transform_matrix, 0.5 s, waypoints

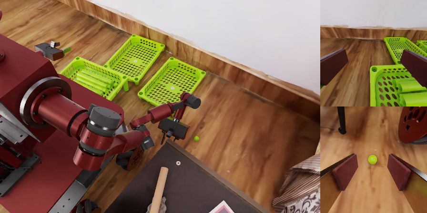R 316 -455 89, -70 -5 -71, -6 100 -1, 50. L 475 429 271, 94 1 -33, 2 -100 1, 92. Camera -158 -702 1229, 48 30 -82, 53 -85 0
right matrix: -0.712 -0.056 -0.700 0.316 -0.031 0.998 -0.048 -0.455 0.702 -0.013 -0.713 0.089; gripper: 0.050
left matrix: 0.330 0.018 0.944 0.475 0.015 -1.000 0.013 0.429 0.944 0.010 -0.330 0.271; gripper: 0.092

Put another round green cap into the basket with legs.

right matrix: -0.709 -0.048 -0.704 0.301 -0.021 0.999 -0.047 -0.458 0.705 -0.018 -0.709 0.061; gripper: 0.051
left matrix: 0.331 0.018 0.943 0.475 0.016 -1.000 0.013 0.429 0.944 0.010 -0.331 0.271
